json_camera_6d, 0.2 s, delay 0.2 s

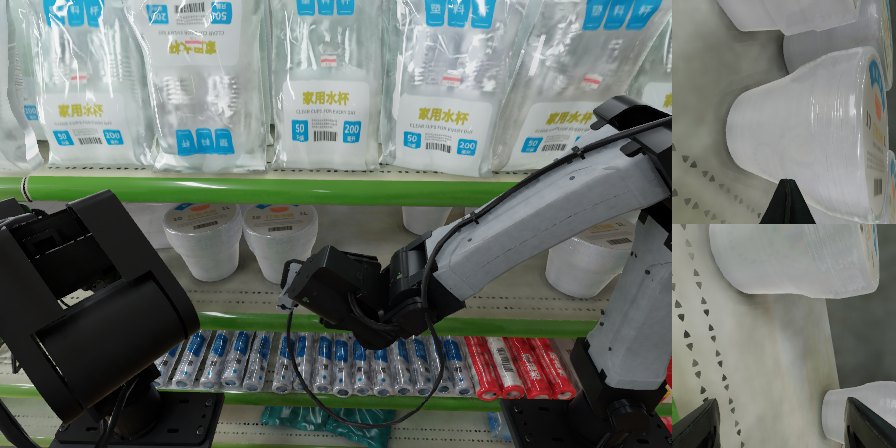R 4 87 582, -22 -13 97, 20 -98 -9, 62. L -326 51 621, 28 -9 96, 41 -89 -20, 0. Camera 512, 0 -82 -57
{"right": {"position": [0.004, 0.087, 0.582], "rotation": [-0.954, -0.173, -0.245, 0.200, -0.976, -0.090], "gripper": 0.062}, "left": {"position": [-0.326, 0.051, 0.621], "rotation": [-0.868, -0.447, 0.215, 0.408, -0.890, -0.202], "gripper": 0.000}}

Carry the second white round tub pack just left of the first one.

{"right": {"position": [-0.058, 0.088, 0.587], "rotation": [-0.948, -0.199, -0.250, 0.244, -0.955, -0.167], "gripper": 0.062}, "left": {"position": [-0.350, 0.045, 0.646], "rotation": [-0.873, -0.444, 0.201, 0.383, -0.880, -0.279], "gripper": 0.000}}
